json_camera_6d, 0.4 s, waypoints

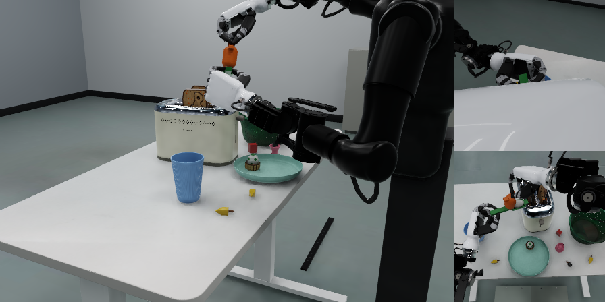R 11 -284 1132, -20 78 -59, -98 -12 17, 0, tips -44 130 180, -48 155 199, -49 123 148, -68 130 137, -88 137 128. L 4 -210 1098, 12 -74 67, -98 -19 -3, 14, tips 37 116 189, 39 168 200, 43 125 148, 65 130 141, 85 134 133. Camera 403, 0 -95 -31
{"right": {"position": [0.011, -0.284, 1.132], "rotation": [-0.068, -0.613, -0.787, -0.978, -0.116, 0.175], "gripper": 0.000, "thumb": [-0.044, 0.130, 0.180], "index": [-0.048, 0.155, 0.199], "middle": [-0.049, 0.123, 0.148], "ring": [-0.068, 0.130, 0.137], "little": [-0.088, 0.137, 0.128]}, "left": {"position": [0.004, -0.210, 1.098], "rotation": [-0.149, 0.650, 0.745, -0.982, -0.185, -0.034], "gripper": 0.014, "thumb": [0.037, 0.116, 0.189], "index": [0.039, 0.168, 0.200], "middle": [0.043, 0.125, 0.148], "ring": [0.065, 0.130, 0.141], "little": [0.085, 0.134, 0.133]}}

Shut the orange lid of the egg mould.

{"right": {"position": [0.009, -0.278, 1.170], "rotation": [-0.076, -0.615, -0.785, -0.980, -0.101, 0.173], "gripper": 0.000, "thumb": [-0.044, 0.130, 0.180], "index": [-0.048, 0.155, 0.199], "middle": [-0.049, 0.123, 0.148], "ring": [-0.068, 0.130, 0.137], "little": [-0.088, 0.137, 0.128]}, "left": {"position": [0.004, -0.210, 1.098], "rotation": [-0.147, 0.651, 0.745, -0.982, -0.184, -0.033], "gripper": 0.000, "thumb": [0.036, 0.116, 0.189], "index": [0.039, 0.168, 0.199], "middle": [0.043, 0.125, 0.148], "ring": [0.065, 0.130, 0.141], "little": [0.085, 0.134, 0.133]}}
